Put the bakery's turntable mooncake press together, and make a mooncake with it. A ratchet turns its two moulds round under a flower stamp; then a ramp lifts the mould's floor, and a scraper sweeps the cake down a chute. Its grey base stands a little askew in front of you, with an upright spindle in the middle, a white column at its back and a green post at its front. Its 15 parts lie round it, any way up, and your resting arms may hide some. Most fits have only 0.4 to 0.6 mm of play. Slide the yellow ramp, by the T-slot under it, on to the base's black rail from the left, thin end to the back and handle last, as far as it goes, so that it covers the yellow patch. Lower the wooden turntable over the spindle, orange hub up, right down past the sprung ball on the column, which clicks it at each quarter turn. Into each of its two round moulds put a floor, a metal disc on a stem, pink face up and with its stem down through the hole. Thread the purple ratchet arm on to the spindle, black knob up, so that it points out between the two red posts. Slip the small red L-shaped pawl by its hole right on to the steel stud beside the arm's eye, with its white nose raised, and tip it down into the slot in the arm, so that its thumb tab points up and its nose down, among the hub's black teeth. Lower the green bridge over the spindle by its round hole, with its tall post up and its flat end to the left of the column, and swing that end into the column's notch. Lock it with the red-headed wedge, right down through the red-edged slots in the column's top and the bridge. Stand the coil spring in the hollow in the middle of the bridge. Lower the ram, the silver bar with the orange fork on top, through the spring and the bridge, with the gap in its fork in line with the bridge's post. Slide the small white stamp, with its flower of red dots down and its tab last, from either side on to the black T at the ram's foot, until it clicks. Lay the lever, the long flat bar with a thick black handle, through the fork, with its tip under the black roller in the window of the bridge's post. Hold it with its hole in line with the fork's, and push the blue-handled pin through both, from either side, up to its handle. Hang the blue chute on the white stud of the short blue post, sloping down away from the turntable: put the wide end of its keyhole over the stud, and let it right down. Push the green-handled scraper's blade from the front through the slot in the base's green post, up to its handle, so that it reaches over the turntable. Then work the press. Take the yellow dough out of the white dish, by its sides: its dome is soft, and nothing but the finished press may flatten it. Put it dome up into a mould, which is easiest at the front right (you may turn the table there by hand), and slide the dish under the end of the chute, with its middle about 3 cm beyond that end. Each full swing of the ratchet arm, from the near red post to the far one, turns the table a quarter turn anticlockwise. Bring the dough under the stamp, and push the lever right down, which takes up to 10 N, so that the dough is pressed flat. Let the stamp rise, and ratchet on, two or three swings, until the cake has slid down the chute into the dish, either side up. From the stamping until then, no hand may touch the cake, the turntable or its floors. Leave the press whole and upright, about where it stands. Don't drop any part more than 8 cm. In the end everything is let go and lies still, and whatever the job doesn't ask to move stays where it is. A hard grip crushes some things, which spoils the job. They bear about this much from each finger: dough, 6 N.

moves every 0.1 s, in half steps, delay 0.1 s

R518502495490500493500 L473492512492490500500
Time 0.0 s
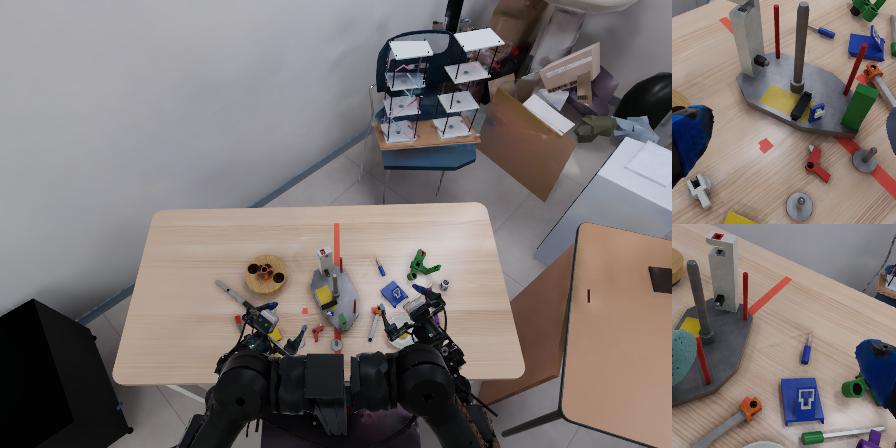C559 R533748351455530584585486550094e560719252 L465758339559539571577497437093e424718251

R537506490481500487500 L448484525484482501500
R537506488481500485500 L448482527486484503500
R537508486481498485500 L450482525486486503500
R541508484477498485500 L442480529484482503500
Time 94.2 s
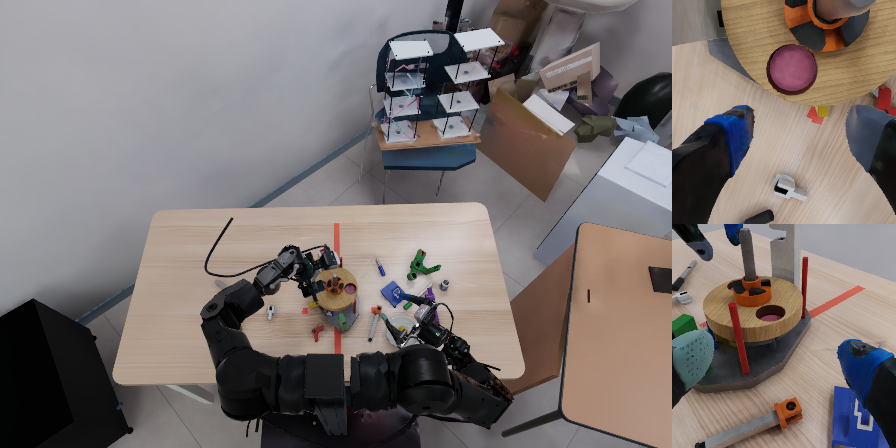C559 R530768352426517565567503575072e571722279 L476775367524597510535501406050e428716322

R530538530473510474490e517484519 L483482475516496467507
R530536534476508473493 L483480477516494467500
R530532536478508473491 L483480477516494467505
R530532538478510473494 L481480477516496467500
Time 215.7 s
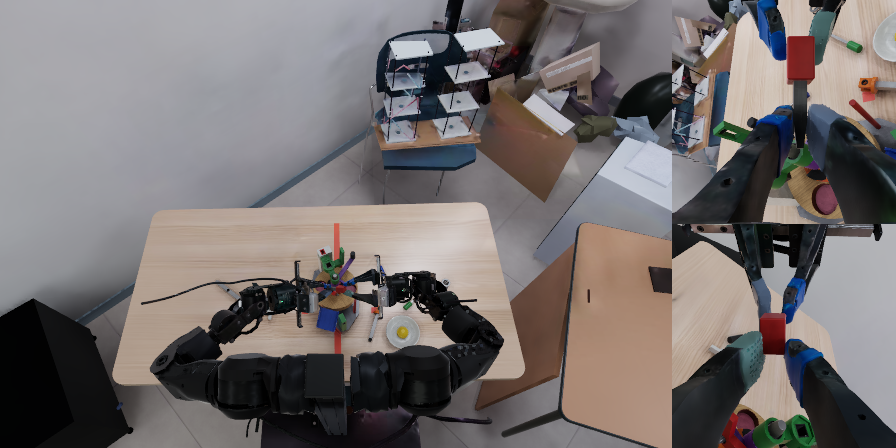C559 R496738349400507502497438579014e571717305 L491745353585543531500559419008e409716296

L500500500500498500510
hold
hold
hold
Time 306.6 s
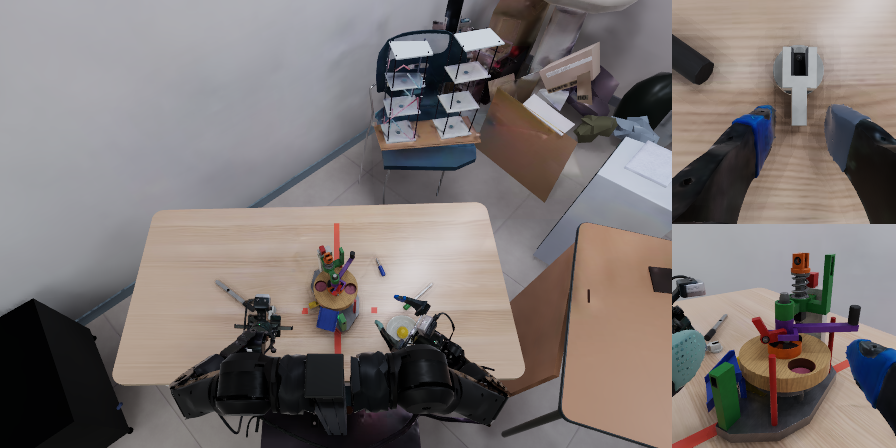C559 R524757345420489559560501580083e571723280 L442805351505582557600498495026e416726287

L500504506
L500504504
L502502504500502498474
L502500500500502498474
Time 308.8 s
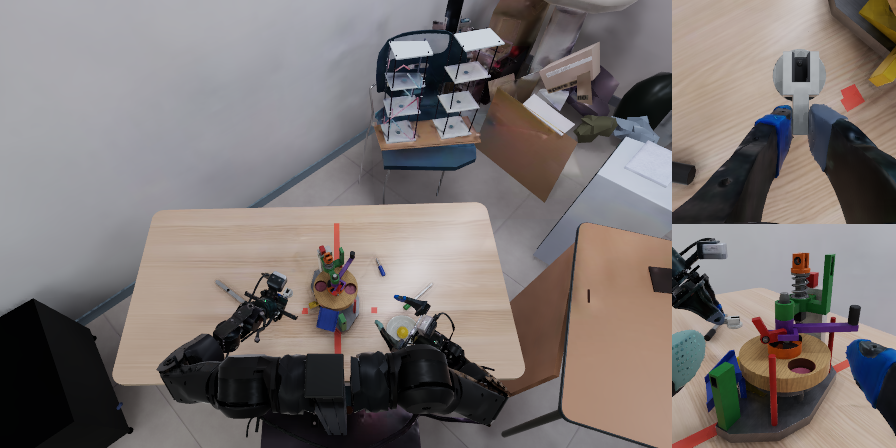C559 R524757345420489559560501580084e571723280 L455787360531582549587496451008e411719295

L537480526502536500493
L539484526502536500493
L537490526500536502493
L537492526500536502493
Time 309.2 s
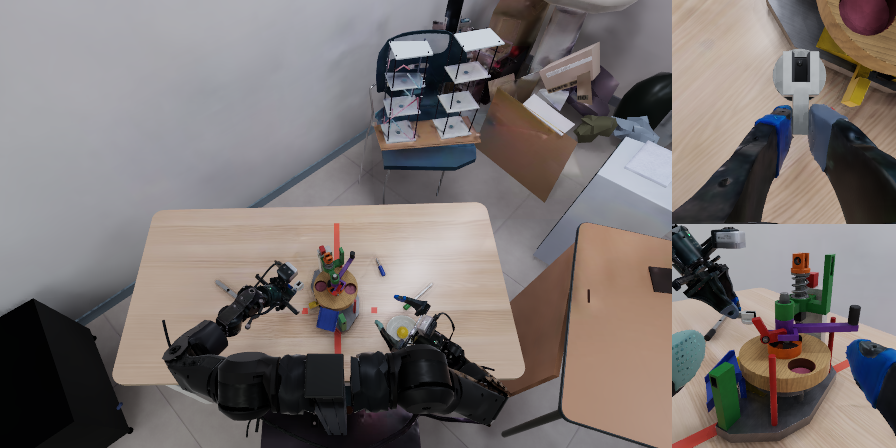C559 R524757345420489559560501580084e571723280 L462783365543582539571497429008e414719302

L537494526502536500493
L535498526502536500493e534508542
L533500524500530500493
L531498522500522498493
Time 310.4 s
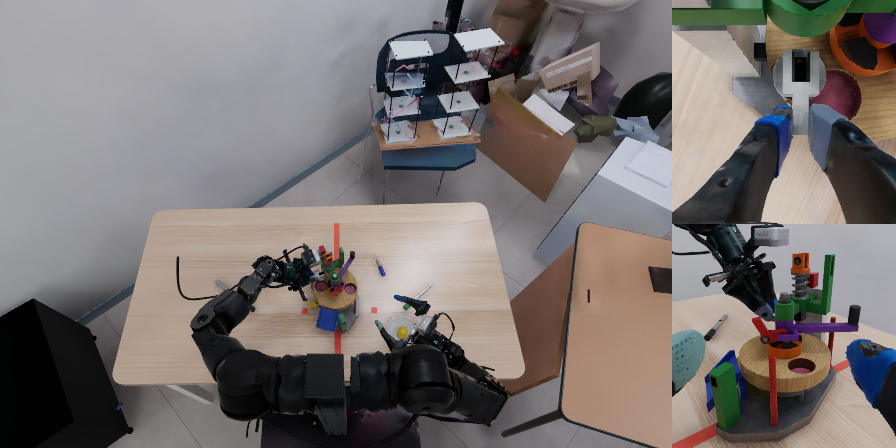C559 R524757345420489559560501580084e571723280 L476782374554582521539498408008e425719318

L506498502
hold
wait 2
L506502502500500498493
L512502505500500496493
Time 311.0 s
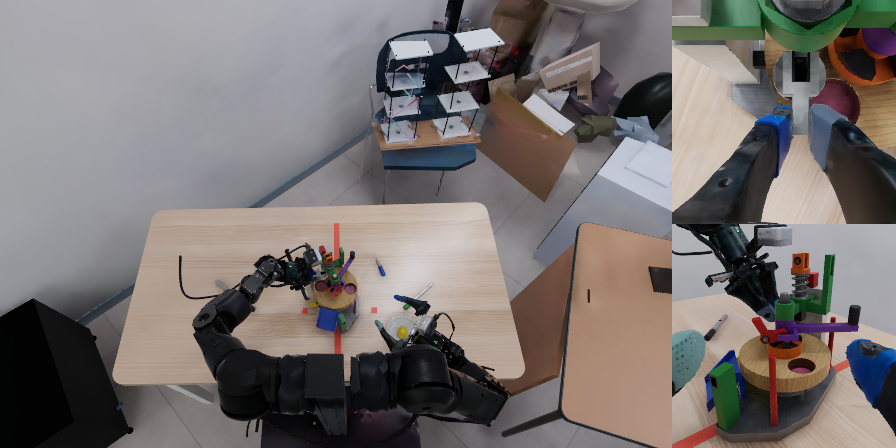C559 R524757345420489559560501580084e571723280 L477782374554582521539498408008e426719318

L512502503
L512502505
L514502507
L512502507
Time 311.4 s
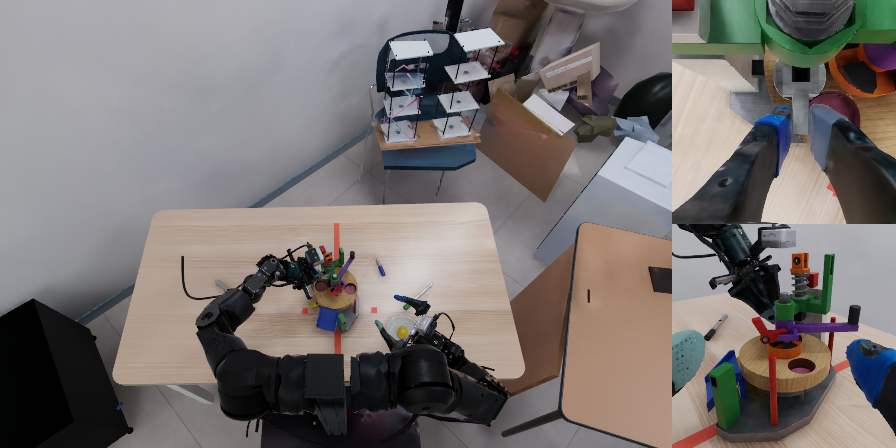C559 R524757345420489559560501580084e571723280 L479783375555581521540497408008e427719319

L514500505
L516500507
L516500505
L514500505
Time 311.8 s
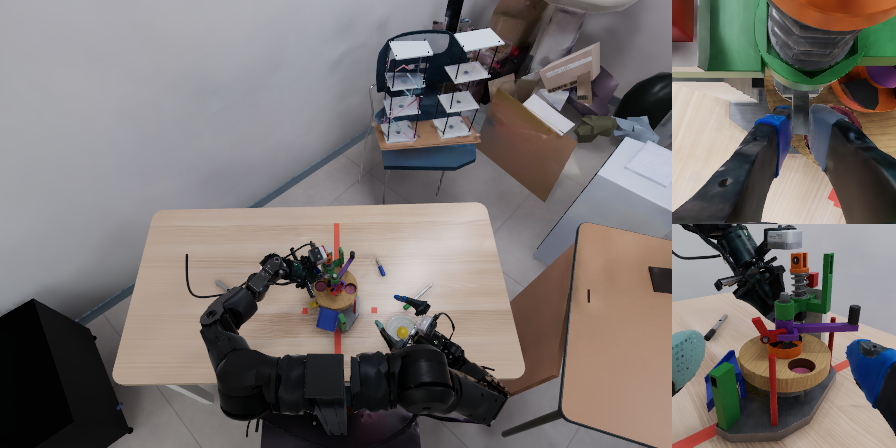C559 R524757345420489559560501580084e571723280 L481783376555581521539497408008e429720320

L514500505
L514500505
L510500503
L508500502
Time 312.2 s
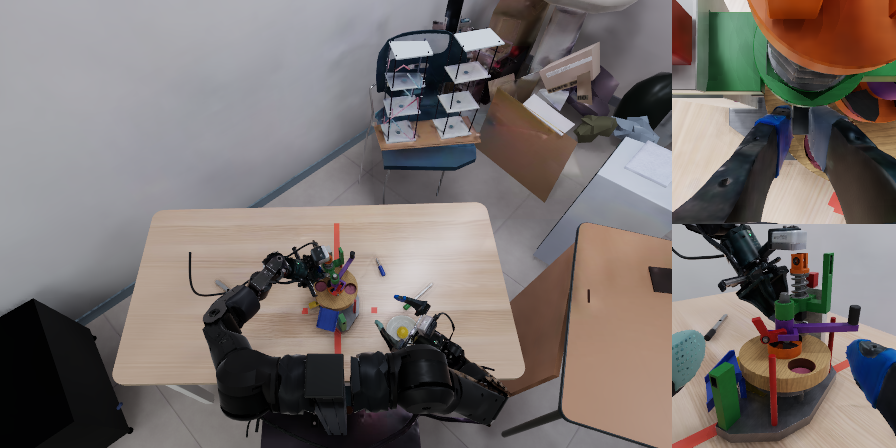C559 R524757345420489559560501580084e571723280 L482783377555581520539497408008e430720321

L508498502
L508498502
L510498503
L508498502
L508498502
L510498503
L508498502502500498515
L508498502502500498515
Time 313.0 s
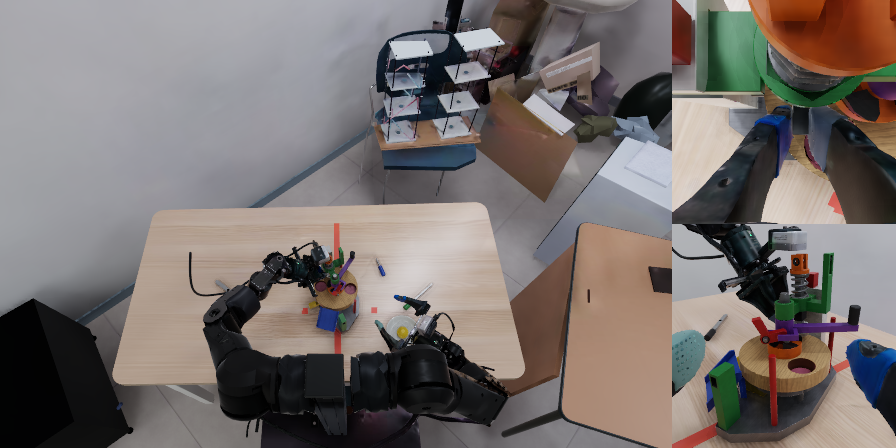C559 R524757345420489559560501580084e571723280 L483783377555581520539497408009e431720321

L508498500500500500511
hold
hold
hold
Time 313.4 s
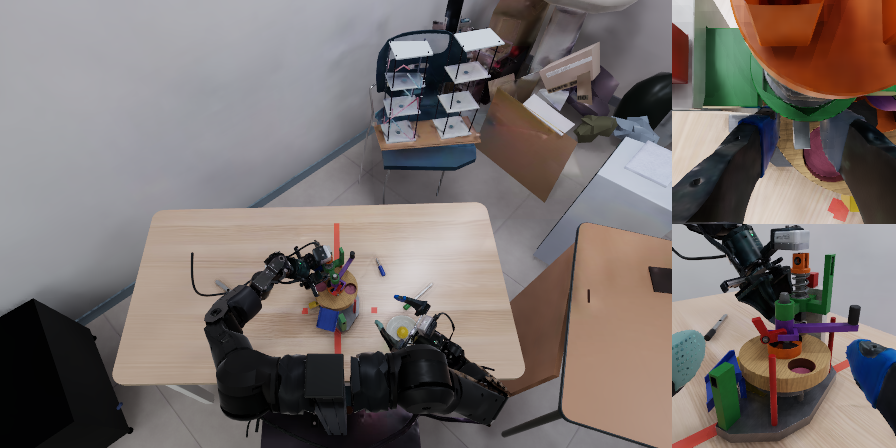C559 R524757345420489559560501580084e571723280 L484783377555581521539497408021e431720321

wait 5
L482476493
L467454486
L453458489502486498508
L452474491500472498508
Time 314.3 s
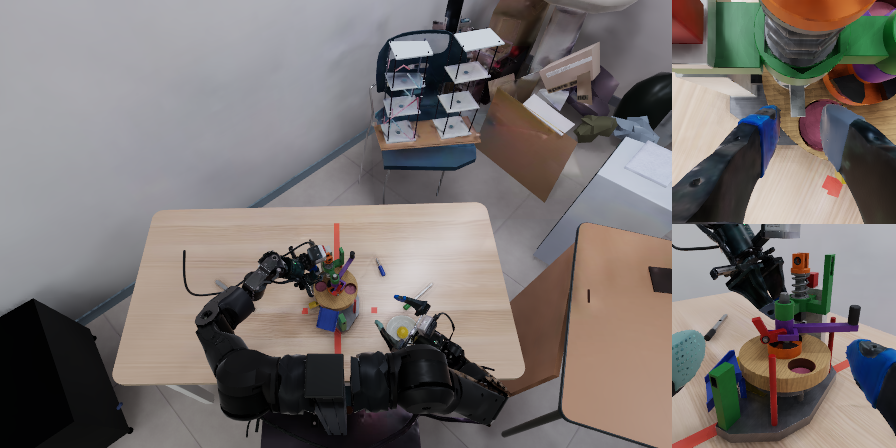C559 R524757345420489559560501580084e571723280 L479778375554582521541497409023e426718319

L457498485496466500500
L463510488496464500500
L465512490496462500500
L463514490496462500500
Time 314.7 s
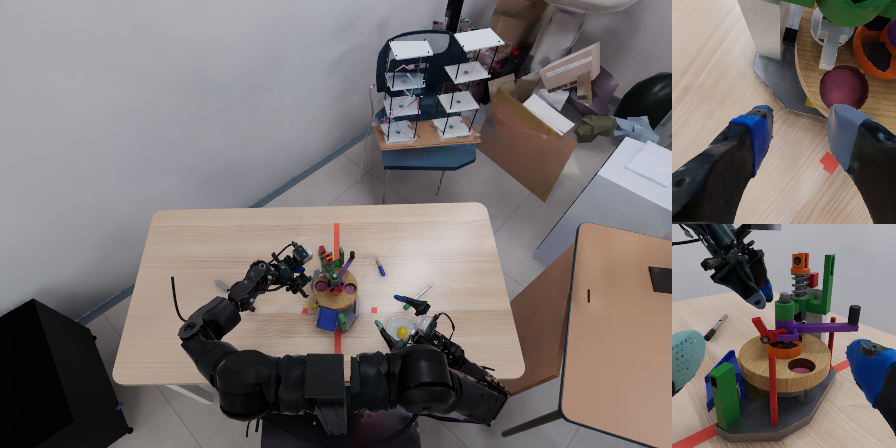C559 R524757345420489559560501580084e571723280 L470778374547582533563495423029e419718312

L463512490496462500500
L462514492496462500500
L462512492498462500500
L461512490496460500500
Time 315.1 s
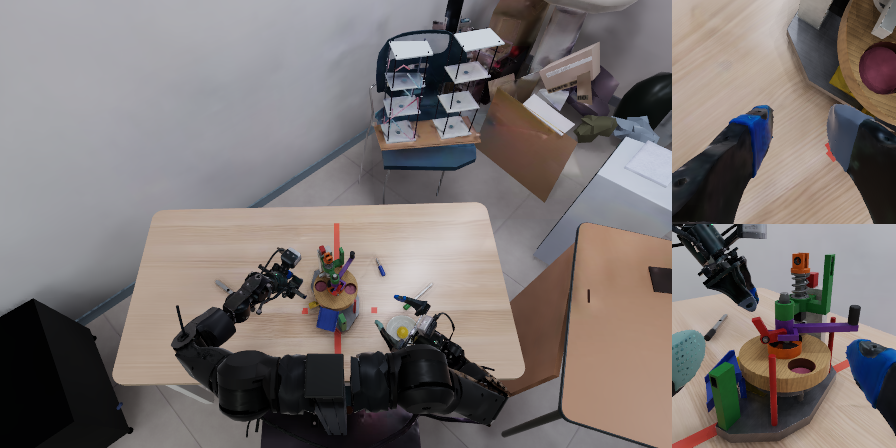C559 R524757345420489559560501580084e571723280 L463781372535583542582494444029e416719307

L461512490496460500500
L462512494498462500500
L462514492498462500500
L460512492496462500500
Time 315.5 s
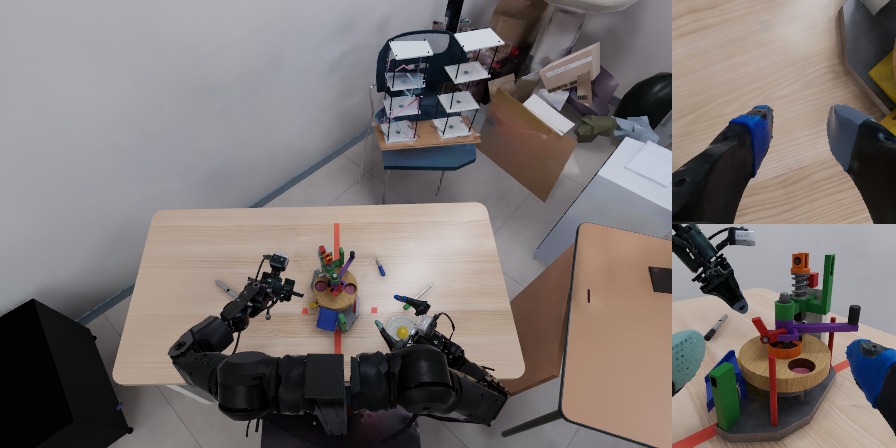C559 R524757345420489559560501580084e571723280 L455783370522585549595493470029e415720303

L460512492496462500500
L460512496498460500500
L460514494498460500500
L462514492498462500500
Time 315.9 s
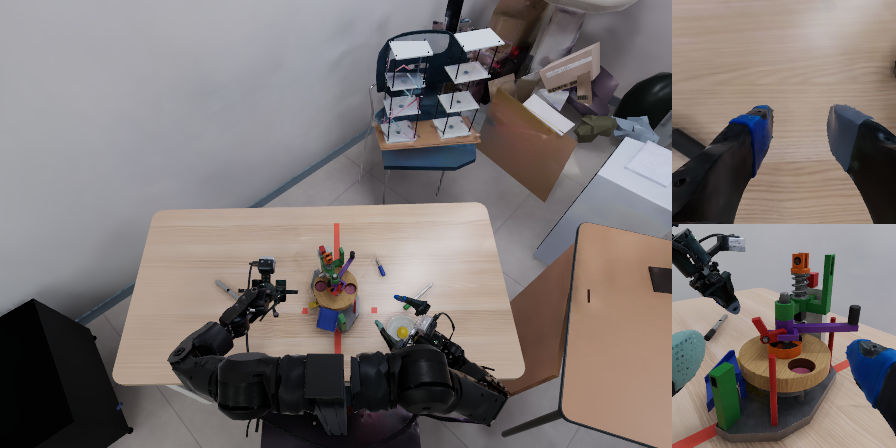C559 R524757345420489559560501580084e571723280 L447786368507586551600493498029e415722300

L464514492496462500500e517524481
L462514492496460498500e521528481
L462514492496458498500
L458516492496460500500
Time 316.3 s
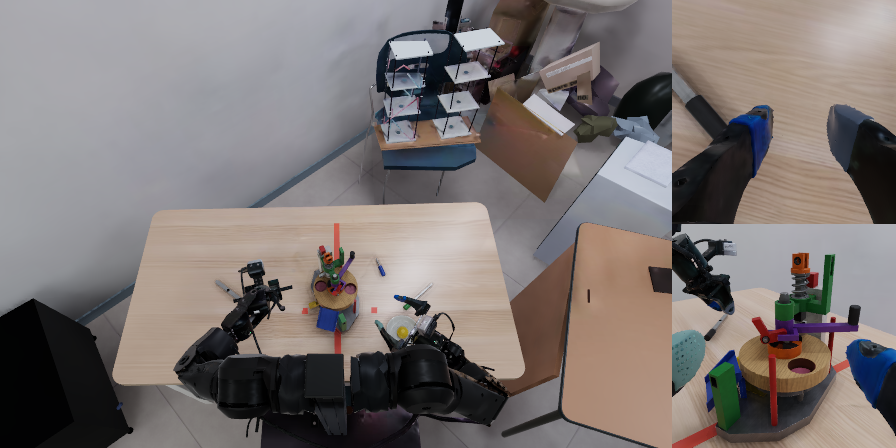C559 R524757345420489559560501580084e571723280 L441788367494587548596493526029e419727297

L462514492498460500500
L461518486496458498500e580558469
L461522484494456496500
L459520488494458498500
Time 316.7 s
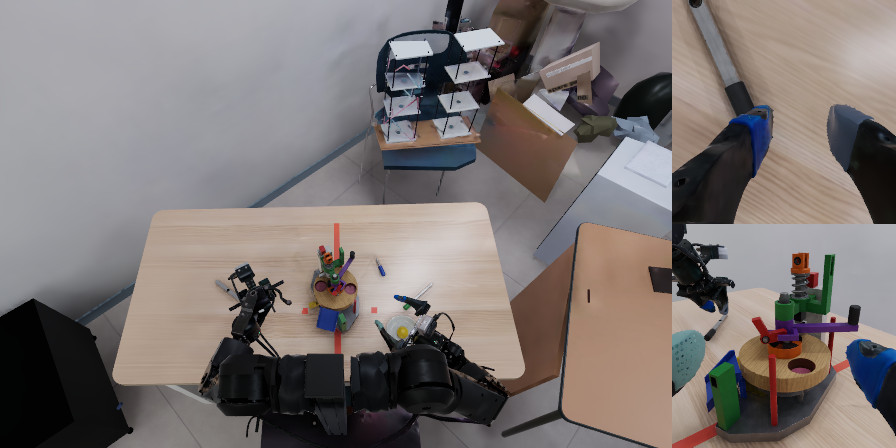C559 R524757345420489559560501580084e571723280 L433791366480588543585494552029e430735293

L463518488494460498500
L467516488496464498500
L476510493498474498500
L482512497498484500500
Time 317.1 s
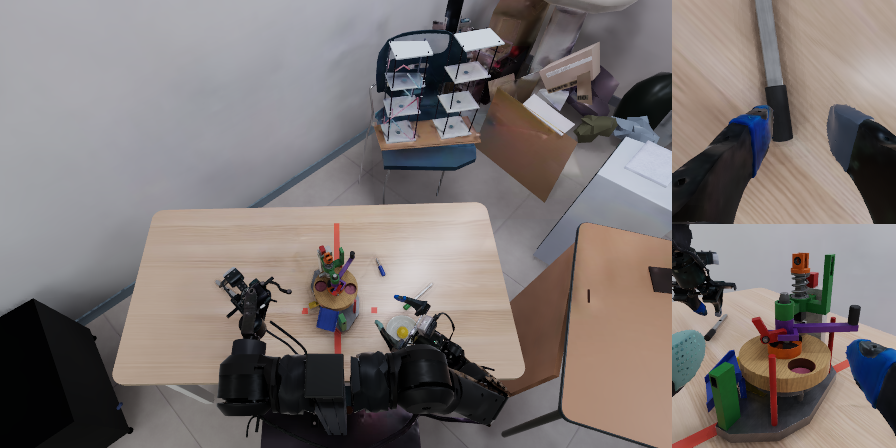C559 R524757345420489559560501580084e571723280 L427794364470589534570496571029e442740293

L484514499498488500500
L484514499498490500500e531502512
L486512499500492500500e535502512
L494514500500492498500
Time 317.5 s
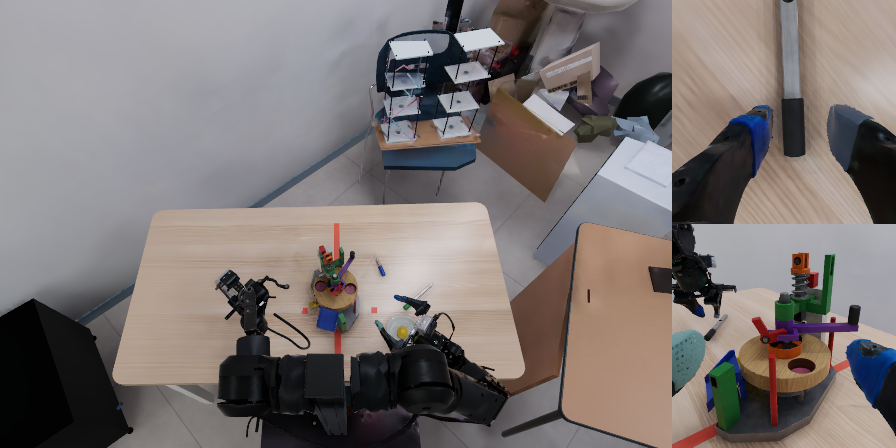C559 R524757345420489559560501580084e571723280 L424796364468590531564497577029e446740296

L488512499498492500500
L488510501500494500500
L492506500
L498504498e514500505
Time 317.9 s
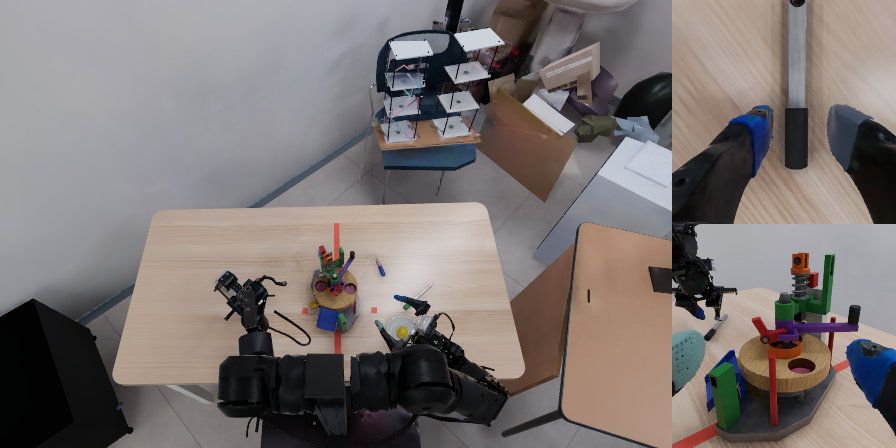C559 R524757345420489559560501580084e571723280 L422798364466590529561497579029e449740298

Le514500505
hold
hold
hold
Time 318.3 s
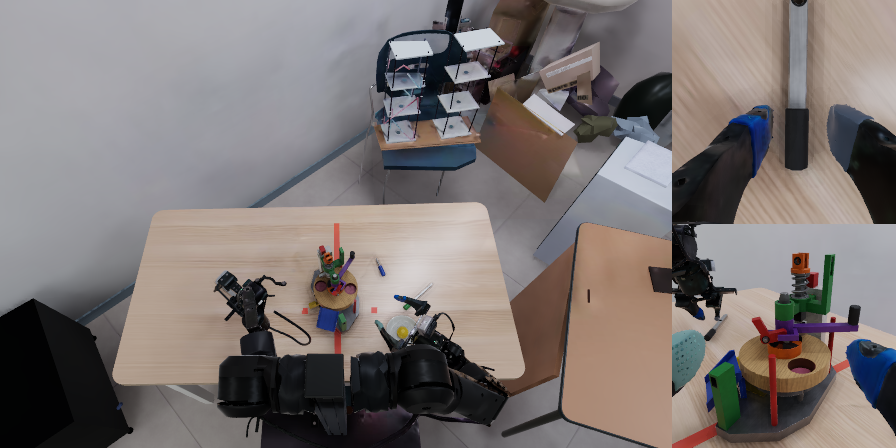C559 R524757345420489559560501580084e571723280 L422798364467590529560496580029e450740298

L492514504
L486524507498500500500
L488520507
L490516505
L488514505
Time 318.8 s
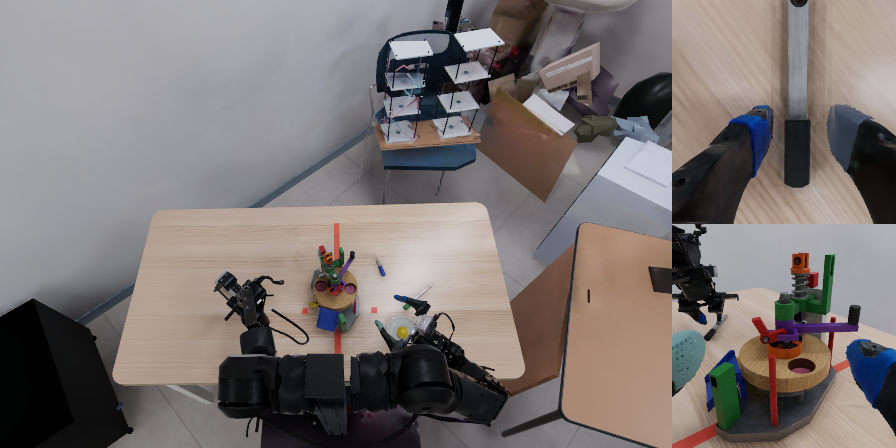C559 R524757345420489559560501580084e571723280 L421802365467590529561497579029e450739301

L490516503
L490512503e507494516
L490512503e507494516
L496514504
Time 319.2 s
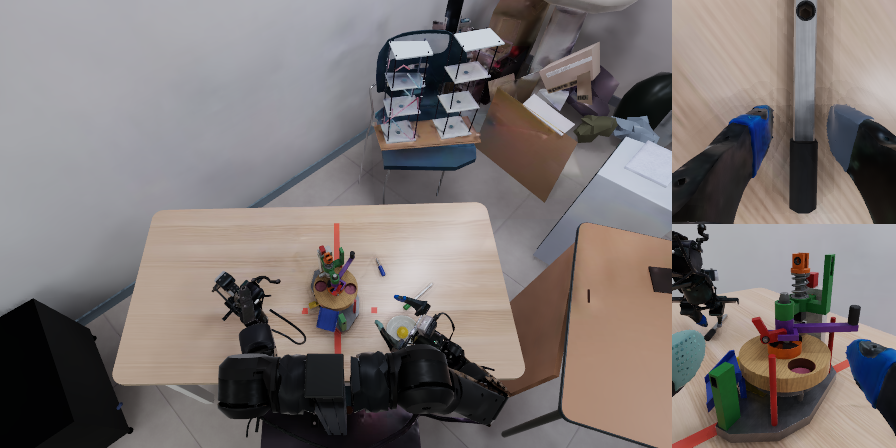C559 R524757345420489559560501580084e571723280 L418804366466590528560497580029e450738303

L500510502
L500506502
L498504504
L498502502500500500471
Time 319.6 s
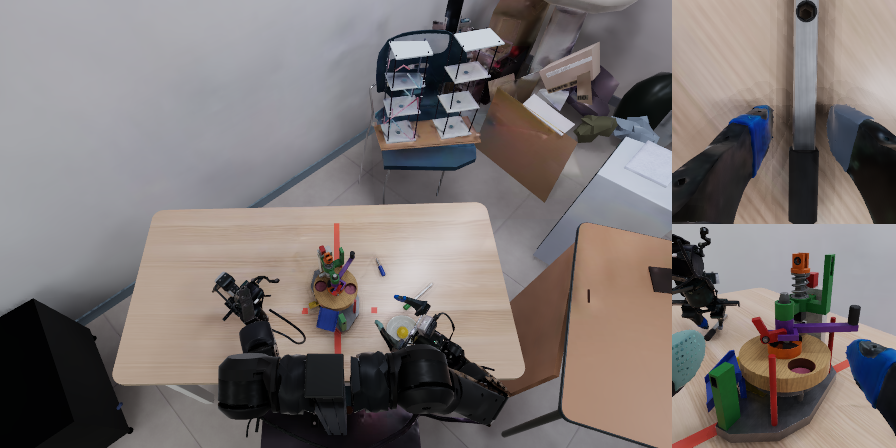C559 R524757345420489559560501580084e571723280 L418806367467590528561497580029e450738305

L498500500500500498471
L498500500500500500486
L498500500500498500489
L498500500500498500489
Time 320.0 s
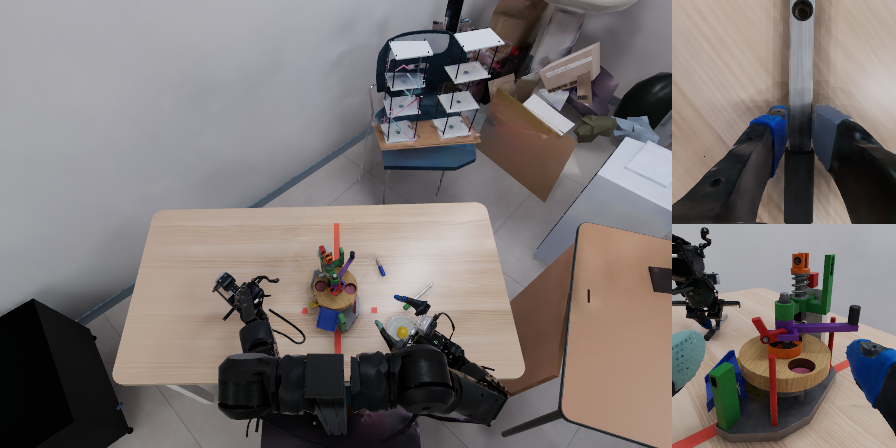C559 R524757345420489559560501580084e571723280 L418807367467590528561497579012e450738305

L500500500500500500489
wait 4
L506470498502504500490
L512440499506508500490
L506448504508506504490
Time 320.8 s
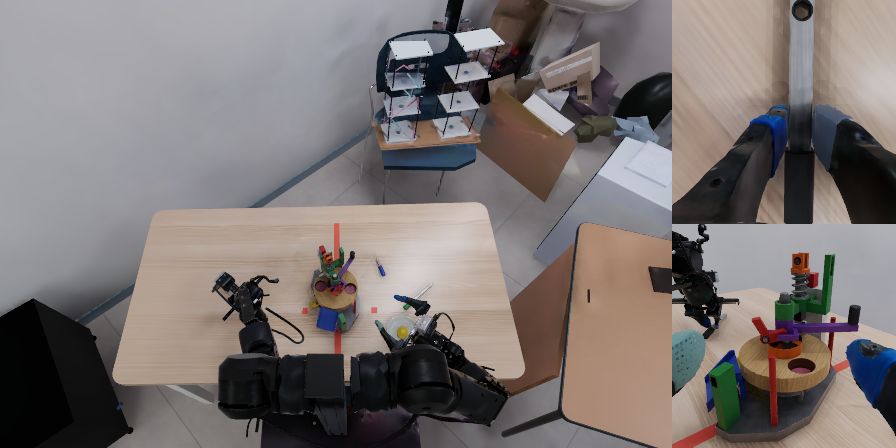C559 R524757345420489559560501580084e571723280 L419803366469591528561496579012e450738303

L524462501514516503490
L545468493520528503490
L555466487524532503490
L557464491524532501490
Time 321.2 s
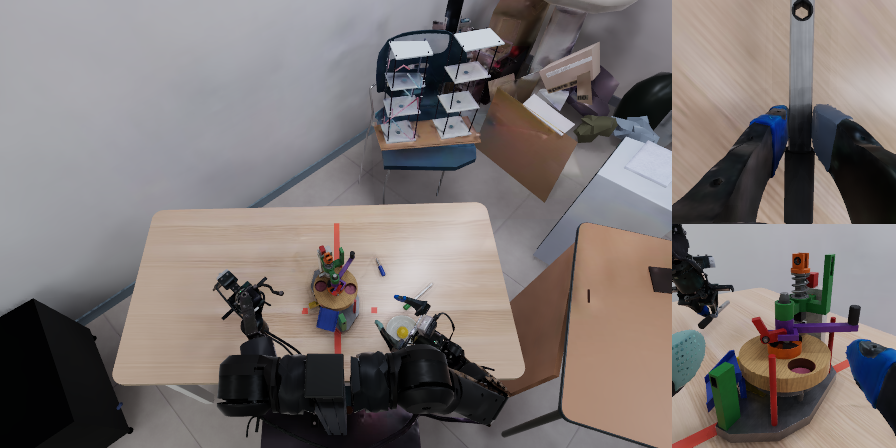C559 R524757345420489559560501580084e571723280 L424795365471586542571490570012e452741293

L555462491526532503490
L555462491526532503490e482498431
L557464489524532501490e472494434
L551462489524534505490
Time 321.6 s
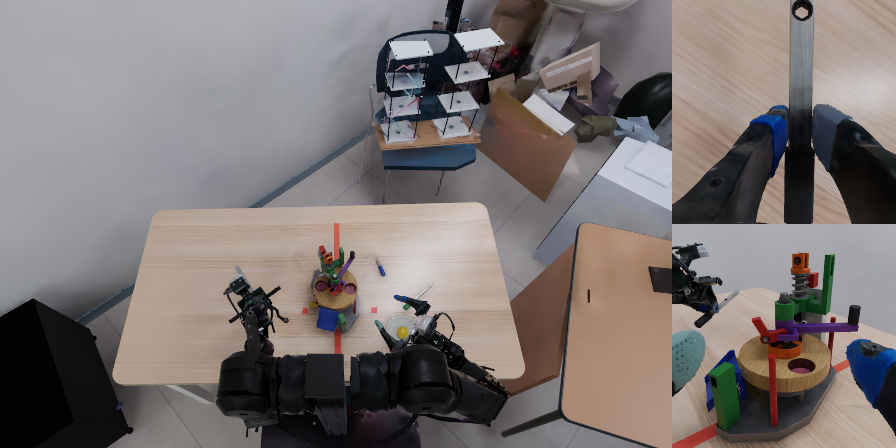C559 R524757345420489559560501580084e571723280 L434789364482577562584479550012e452742279

L553462489524534503490
L553464487524532503490
L553462487524532503490e468484456
L555464487524532503490e464482462
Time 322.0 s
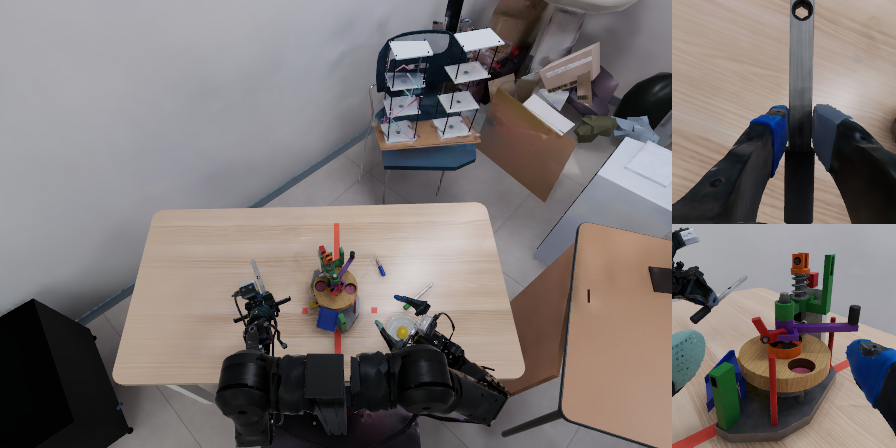C559 R524757345420489559560501580084e571723280 L444781362496564577593475526012e449739269

L555464487524534503490
L559466487522534501490
L555464487522532503490
L555464485524532503490
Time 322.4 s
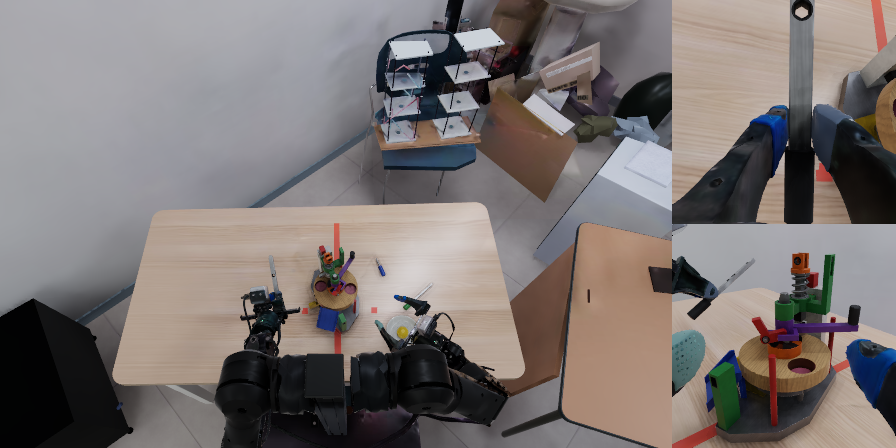C559 R524757345420489559560501580084e571723280 L454774361513550585597475500012e443736262

L555464485524532501490
L555466485524532501490
L555464485524532503490
L557466485522534503490
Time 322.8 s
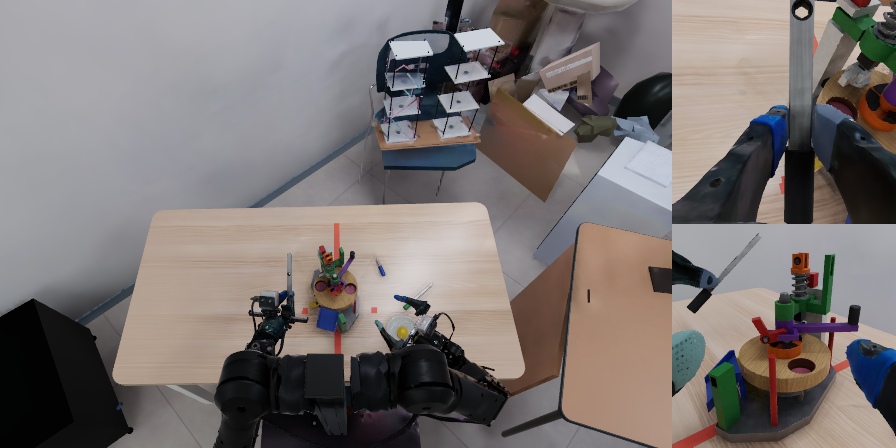C559 R524757345420489559560501580084e571723280 L464767359531535588595479475012e440734260

L557466485524534501490
L555464485524532501490
R482476501499506510486 L551470485520530503490
R464452504497512520486 L547470489520528503490
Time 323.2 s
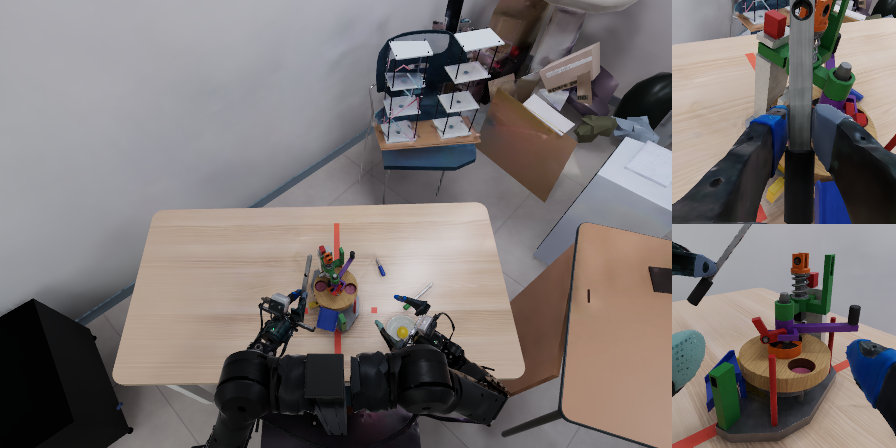C559 R524756345421488560561502580081e571723280 L474760356550522584587486452012e436733260

R460452498495512522492e505490478 L537476492516522501490
R462454494493512522484e503492478 L537476490516520501490
R458450496493512522485 L541476488518524501490
R462454496495510520492 L537478490516522501490
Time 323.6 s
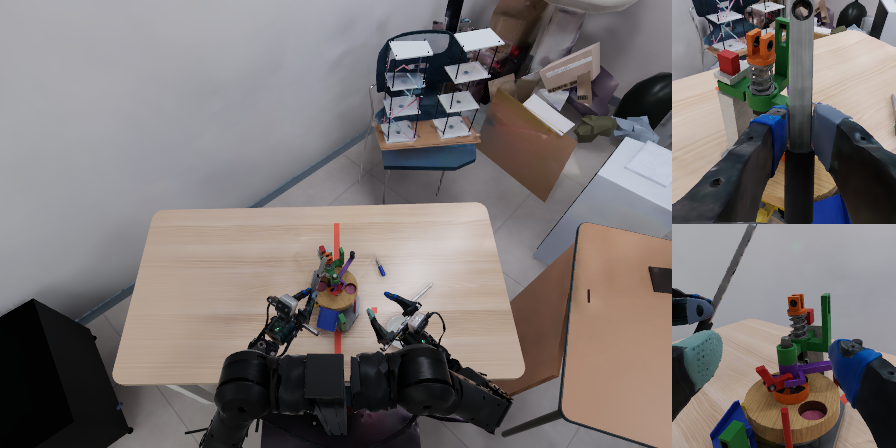C559 R518746347430480568567512573060e571722276 L482754355562512577578495438012e433733263

R462452498495512522484 L535478490516520503490
R462452500495514522485 L537478488516522501490
R462452498495512522492 L535478490514522501490
R478474499497508514500 L520488495508512502490
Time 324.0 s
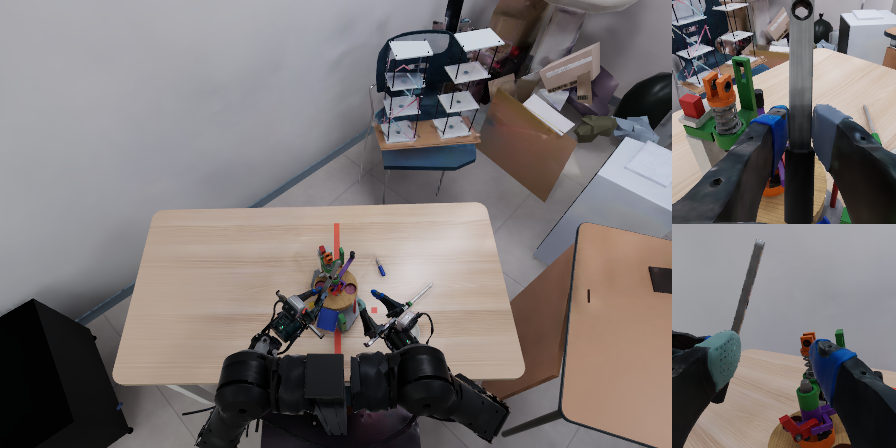C559 R511736347439473574571523567042e569723272 L489750353573505568568503427012e432734266

R482478499497506512484 L518490493508510500490
R482478501495508510484 L521488491508512500490e485498517
R480476499497508512492 L518490493508512500490e481496519
R484482497497506510500 L514490495506508500490
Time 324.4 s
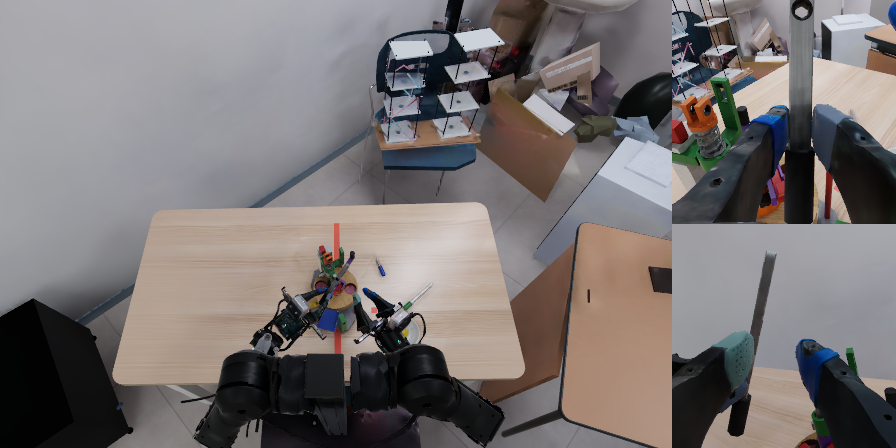C559 R507731348445469578573528563027e567725270 L493747352578502562562508422012e430734269

R486486497498504508500 L512494497504506500490
R488488499498504508500 L512494497504506500490
R490490499496504508500 L510494497504506500490
R490490499496502508500 L510494495504508500490
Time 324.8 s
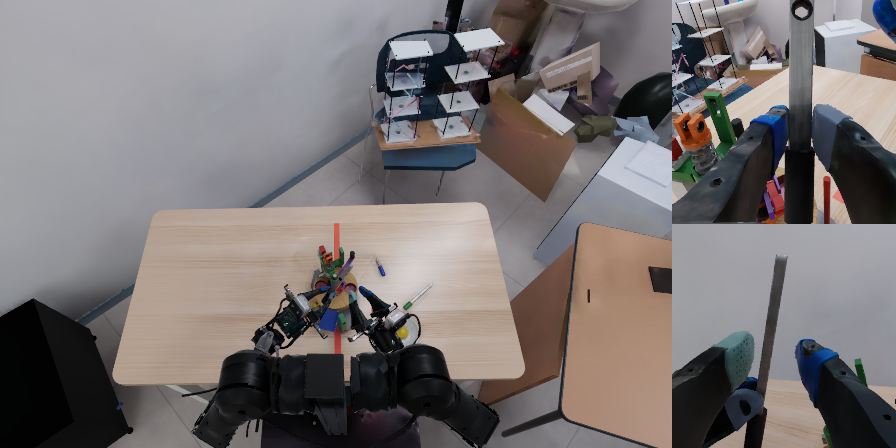C559 R505728348449467579573532560027e564726269 L494746352580500560560510420012e429734271

R490488499498502506500 L512494495506508500490e487496515
R492492500 L508496496504504500490e485496513
R494498498 L504500498
hold
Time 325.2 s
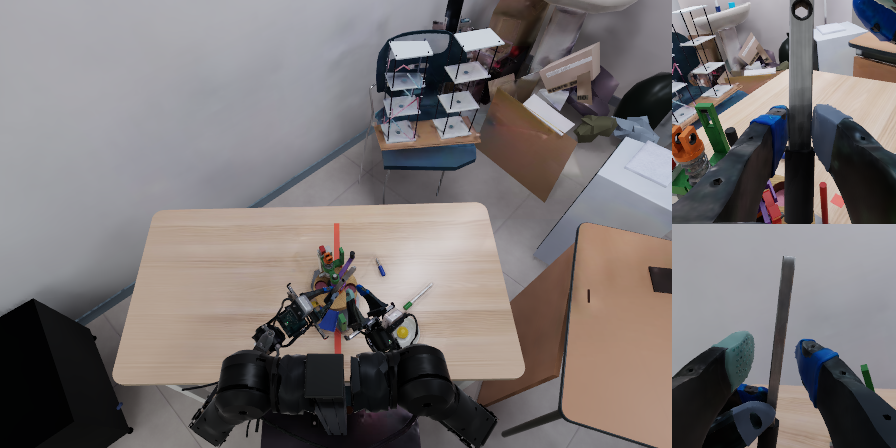C559 R504726348451467580573535559027e563727269 L496745352582499557557512419012e427733273

hold
hold
hold
hold
hold
